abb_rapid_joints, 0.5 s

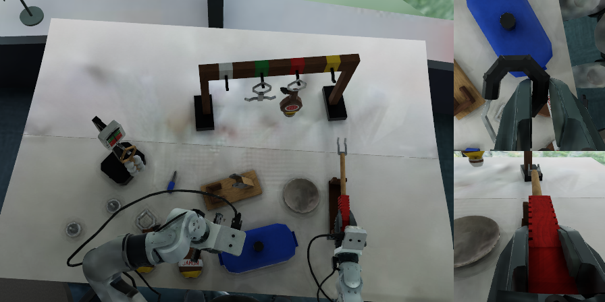R joints 4 -31 -6 -7 34 5 0, 333 -272 74, 99 -2 -17, -2 -100 1, 22. L joints -98 62 -56 -28 -46 65 -71, 215 42 184, -10 -41 -91, -97 24 0, 14. Camera 73 27 1132, 37 1 -93, 6 -100 1
T_ROB_R: MoveAbsJ [3.6,-31.3,-6.1,-7.1,34.1,4.8,-0.2], vmax, fine, tool0;
T_ROB_R: g_MoveTo 22.0;
T_ROB_L: MoveAbsJ [-98.5,62.3,-56.5,-28.5,-45.7,65.4,-70.6], vmax, fine, tool0;
T_ROB_L: g_MoveTo 13.8;

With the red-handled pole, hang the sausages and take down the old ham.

T_ROB_R: MoveAbsJ [3.7,-31.6,-3.6,-20.5,35.1,14.2,-8.4], vmax, fine, tool0;
T_ROB_R: g_MoveTo 0.0;
T_ROB_L: g_MoveTo 0.0;
